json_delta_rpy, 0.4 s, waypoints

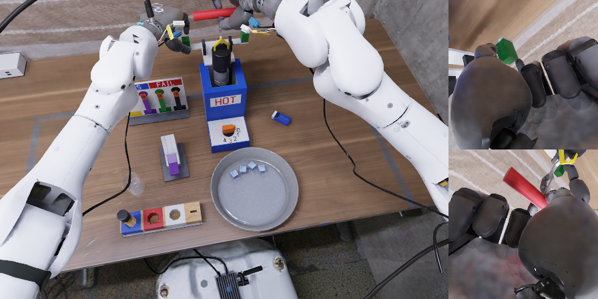R 692 -87 353, 41 32 -85, -91 5 -42, 16, tips -10 -156 231, -6 -175 231, 4 -143 136, 26 -145 127, 36 -153 115. L 801 -13 199, 25 -18 -95, 97 -2 26, 39, tips -51 146 225, -50 195 226, -16 144 127, 5 147 123, 21 152 116. Camera 171 6 763, 45 -9 -89, -20 -98 0

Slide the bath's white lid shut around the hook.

{"right": {"position": {"x": -1.4, "y": -0.2, "z": -92.7}, "rotation": {"roll": -0.1, "pitch": 0.7, "yaw": -0.1}, "grip": 0.00, "thumb": {"thumb_x": -0.2, "thumb_y": 0.9, "thumb_z": 0.5}, "index": {"index_x": 0.0, "index_y": 0.1, "index_z": -0.1}}, "left": {"position": {"x": 0.4, "y": -0.2, "z": -3.1}, "rotation": {"roll": 0.0, "pitch": 0.0, "yaw": -0.4}, "grip": 0.12, "thumb": {"thumb_x": 5.0, "thumb_y": 9.4, "thumb_z": -3.1}, "index": {"index_x": 4.9, "index_y": -12.7, "index_z": -3.1}, "middle": {"middle_x": 0.0, "middle_y": 0.0, "middle_z": -0.1}, "ring": {"ring_x": 0.1, "ring_y": -0.1, "ring_z": 0.1}}}
